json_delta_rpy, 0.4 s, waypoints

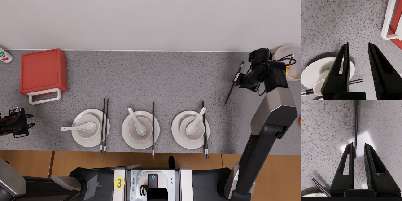R 451 -408 94, 16 -8 -98, -46 -89 0, 14. L 268 505 140, 31 6 -95, 93 19 32, 29. Camera 151 11 843, 28 0 -96, 1 -100 1

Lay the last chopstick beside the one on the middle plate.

{"right": {"position": {"x": 17.1, "y": -9.3, "z": -83.5}, "rotation": {"roll": 0.1, "pitch": 0.4, "yaw": 0.1}, "grip": 0.28}, "left": {"grip": 0.32}}
